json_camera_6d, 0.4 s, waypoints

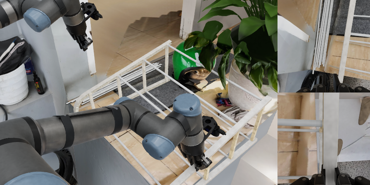R 199 257 924, 22 73 65, 62 41 -67, 17. L -235 -194 1128, 3 48 88, 74 58 -34, 15. Camera 953, 0 -79 -62
{"right": {"position": [0.199, 0.257, 0.924], "rotation": [0.753, -0.549, 0.361, 0.621, 0.412, -0.667], "gripper": 0.017}, "left": {"position": [-0.235, -0.194, 1.128], "rotation": [0.672, -0.659, 0.338, 0.740, 0.579, -0.341], "gripper": 0.015}}

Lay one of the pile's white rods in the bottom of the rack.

{"right": {"position": [0.199, 0.257, 0.924], "rotation": [0.754, -0.549, 0.361, 0.620, 0.412, -0.667], "gripper": 0.000}, "left": {"position": [-0.146, -0.269, 1.217], "rotation": [0.693, -0.603, 0.395, 0.715, 0.647, -0.266], "gripper": 0.016}}
